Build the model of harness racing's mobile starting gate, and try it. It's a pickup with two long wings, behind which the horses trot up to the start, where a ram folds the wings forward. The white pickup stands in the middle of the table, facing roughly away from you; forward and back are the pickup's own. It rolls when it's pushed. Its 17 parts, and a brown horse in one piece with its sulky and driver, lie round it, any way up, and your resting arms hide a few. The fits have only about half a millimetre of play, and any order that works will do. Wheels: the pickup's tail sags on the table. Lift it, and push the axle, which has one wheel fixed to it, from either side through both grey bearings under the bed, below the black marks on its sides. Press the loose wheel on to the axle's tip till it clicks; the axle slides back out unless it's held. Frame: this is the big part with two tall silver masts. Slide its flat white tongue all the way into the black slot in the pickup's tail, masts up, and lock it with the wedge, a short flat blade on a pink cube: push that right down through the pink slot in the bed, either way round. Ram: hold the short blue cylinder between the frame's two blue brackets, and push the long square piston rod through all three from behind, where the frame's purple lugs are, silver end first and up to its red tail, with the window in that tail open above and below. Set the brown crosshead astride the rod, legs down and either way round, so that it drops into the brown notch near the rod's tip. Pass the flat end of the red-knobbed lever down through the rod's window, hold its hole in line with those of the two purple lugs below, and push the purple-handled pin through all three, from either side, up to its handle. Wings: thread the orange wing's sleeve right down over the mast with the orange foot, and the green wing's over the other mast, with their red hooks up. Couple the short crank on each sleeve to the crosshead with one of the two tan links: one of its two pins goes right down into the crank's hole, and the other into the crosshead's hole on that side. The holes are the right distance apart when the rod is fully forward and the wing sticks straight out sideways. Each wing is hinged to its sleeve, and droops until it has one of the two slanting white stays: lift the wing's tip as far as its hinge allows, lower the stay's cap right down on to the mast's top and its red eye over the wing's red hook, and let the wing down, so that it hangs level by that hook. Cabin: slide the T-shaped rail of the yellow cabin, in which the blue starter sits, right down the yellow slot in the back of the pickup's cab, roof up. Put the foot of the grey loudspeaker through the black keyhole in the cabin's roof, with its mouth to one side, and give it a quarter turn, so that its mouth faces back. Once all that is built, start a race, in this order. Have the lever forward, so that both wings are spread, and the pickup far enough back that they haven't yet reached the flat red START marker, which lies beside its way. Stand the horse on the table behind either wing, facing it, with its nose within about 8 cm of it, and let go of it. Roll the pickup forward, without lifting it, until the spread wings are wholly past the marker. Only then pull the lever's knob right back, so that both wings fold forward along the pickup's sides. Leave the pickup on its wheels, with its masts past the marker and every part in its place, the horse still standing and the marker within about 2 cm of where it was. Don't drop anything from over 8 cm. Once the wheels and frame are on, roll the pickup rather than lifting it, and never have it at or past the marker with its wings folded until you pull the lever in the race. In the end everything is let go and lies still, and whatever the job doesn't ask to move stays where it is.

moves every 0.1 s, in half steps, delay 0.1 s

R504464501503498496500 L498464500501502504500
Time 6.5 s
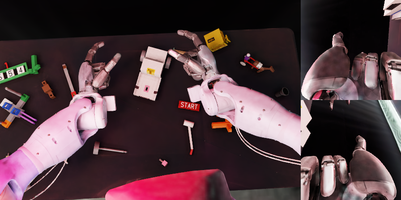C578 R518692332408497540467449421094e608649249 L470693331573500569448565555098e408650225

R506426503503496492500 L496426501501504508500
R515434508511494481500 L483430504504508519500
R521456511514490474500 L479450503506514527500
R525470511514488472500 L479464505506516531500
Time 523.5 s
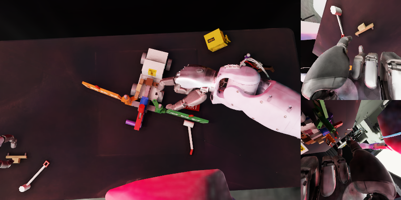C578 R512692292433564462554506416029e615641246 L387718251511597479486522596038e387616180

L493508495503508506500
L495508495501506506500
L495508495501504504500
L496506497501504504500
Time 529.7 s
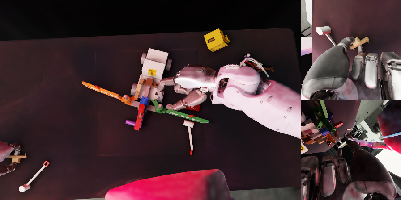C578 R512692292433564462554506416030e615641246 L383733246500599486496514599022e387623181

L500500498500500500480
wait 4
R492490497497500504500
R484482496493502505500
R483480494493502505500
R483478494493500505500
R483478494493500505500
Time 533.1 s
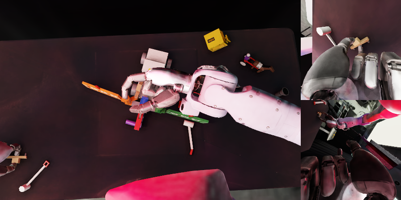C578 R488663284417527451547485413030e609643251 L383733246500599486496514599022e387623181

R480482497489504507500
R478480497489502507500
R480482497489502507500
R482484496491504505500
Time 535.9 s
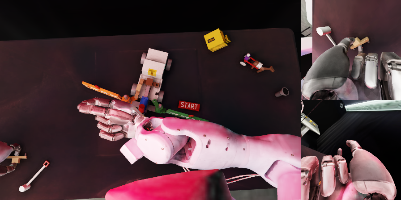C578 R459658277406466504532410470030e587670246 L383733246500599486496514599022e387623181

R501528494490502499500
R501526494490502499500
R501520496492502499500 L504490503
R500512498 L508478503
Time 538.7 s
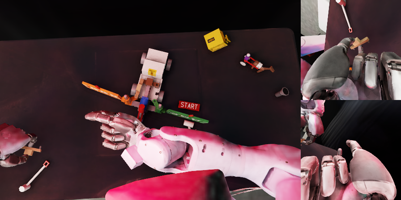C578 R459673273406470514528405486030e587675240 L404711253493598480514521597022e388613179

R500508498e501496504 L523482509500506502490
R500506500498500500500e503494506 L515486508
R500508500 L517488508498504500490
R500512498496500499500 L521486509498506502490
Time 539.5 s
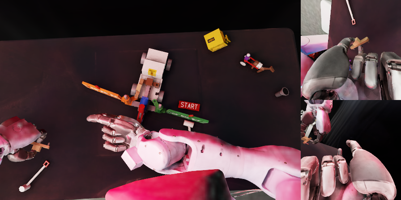C578 R459677273406471516528404489030e587676239 L413705256490597479520522595022e388615180

R503522494492500499500 L521490509498506502490
R503526494492502499500 L525490509500508500490
R503528494494502499500 L525494509500506502490
R501528494494500499500 L525498509498506502490
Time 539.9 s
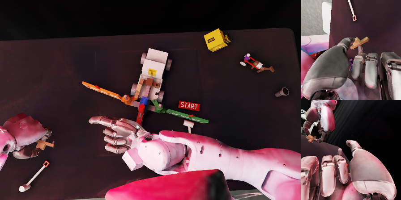C578 R460682272406472519527404494030e587677237 L417703258488597478524524594022e387618181

R501526494492500499500 L525500511498506502490
R503526492492502499500 L527502512498506500490
R503526492494502499500 L527504512500508500490
R501528494494500499500 L525506509500508502490
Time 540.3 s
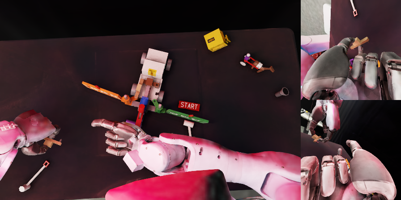C578 R460688271406474521526403498030e587679235 L422704260486596477528526593022e387623184

R501528494494500499500 L525508509498506502490
R503526494494502499500 L525508509498506500490
R503526494494502499500 L525508509498506500490
R501526494494500499500e500500500 L525508509498506502490
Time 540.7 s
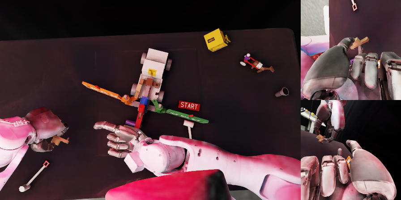C578 R461693269406476522525403502030e587680233 L427705261484596477532527591022e388629187

R501526492494500497500e500500502 L525508509500506502490
R503526494494502497500 L525508509500506500490
R503528494492502499500 L525508509498506500490
R503526494494500499500 L525506509498506502490e503506527
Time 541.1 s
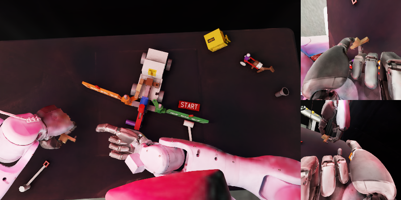C578 R461699268405478524524403507030e587680233 L432707263482596477535528589022e389634190

R503526494494500499500 L525506509498506502490e503500527
R503528494494502499500 L522504513500506502490
R501528492494502499500 L523508511500506500490
R501526492494500499500 L525508509500506500490
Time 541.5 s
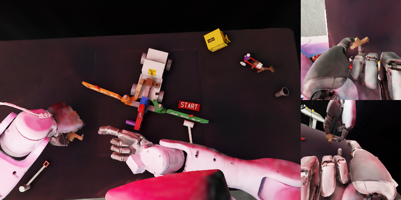C578 R462705267406480526524403511030e587681231 L437709265480595476539530587022e390636196

R501524494494500497500 L523508509498506502490
R501516496 L515504506e501492522
R501514496496500499500 L513502506500504500490e499484520
R501518496494500499500 L513502510502504500490
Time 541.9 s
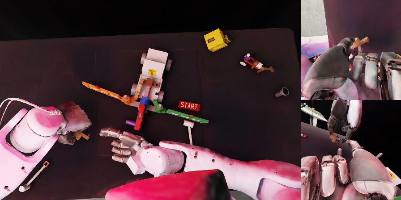C578 R462709266405482527522403514030e587682230 L441711266478594475542532585022e391637200

R501518496 L515504506500504500490
R501516496496502499500 L513504506500504502490
R499514496 L513504506
R498514498496500499500 L513504506498504500490e503488523
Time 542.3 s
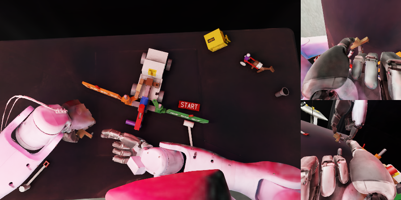C578 R462713265405483528522404517030e586683229 L444712267477594476544532584022e392638203

R498512500 L511502506e501482522
R496508499 L509498509
R492504501 L509502505500502500490
R492504501 L510502503
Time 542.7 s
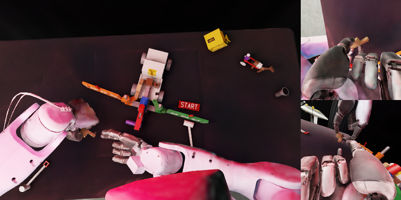C578 R462715265405484528522404518030e585683229 L446713268477594476545533583022e392636206

R492502501498500500500 L508502503500504502490
R492502501 L507502505e502486516
R494502503 L508500503e502482516
R496502501 L503498506
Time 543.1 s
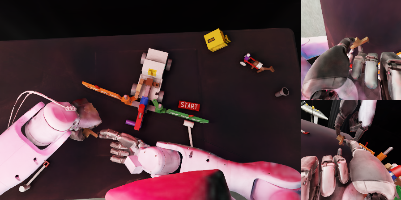C578 R460715265405484528521404519030e583683229 L448714268475594475546534582022e393636209

R496500501 L505500505
R494500501 L508500503500502500490
R492498501 L508500503
R494498503 L506502503
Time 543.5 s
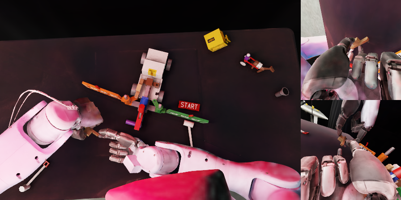C578 R459715266405484528522404519030e582684229 L449714269475594476547534582022e393635210

R494500503 L506502503500502500490e502486514
R494500503 L506502503e502484516
R494498503 L505498507500502500490
R492500501 L507500505
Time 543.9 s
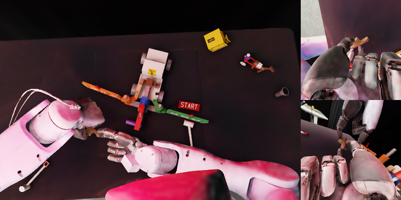C578 R458715266405484528522404519030e581684230 L450714269475594476548534581022e394633212

R496500501 L506500503
hold
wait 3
R494498501
R490498503
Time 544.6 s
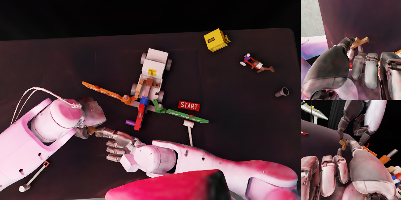C578 R457715267405484528521404519030e580684230 L451714270475594476548534581022e394634213

R488498502
R490498503
R492498503
R492498503
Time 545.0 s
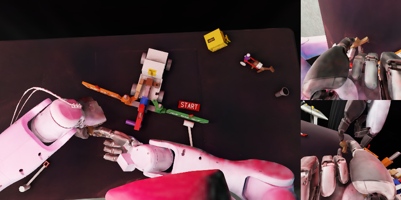C578 R455715267405484528522404519030e578684230 L451714270475594476548534581022e394634213

R492498503
R494498501
R496500501
R494500503
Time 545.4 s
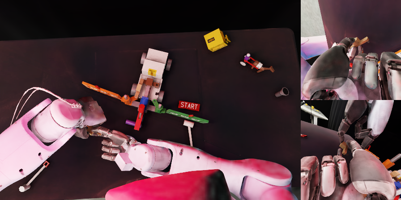C578 R453714267405484528521404519030e577684231 L451714270475594476548534581022e394634213

R492498503
R494498501
R494498501
R494498503
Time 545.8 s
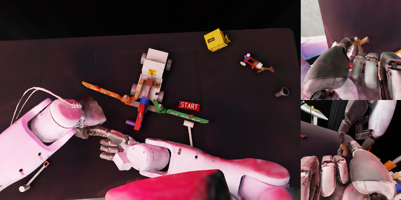C578 R452714268405484528522404519030e575684231 L451714270475594476548534581022e394634213

R496498503
R496500501502500502494
R494500501502500502494
R494498501
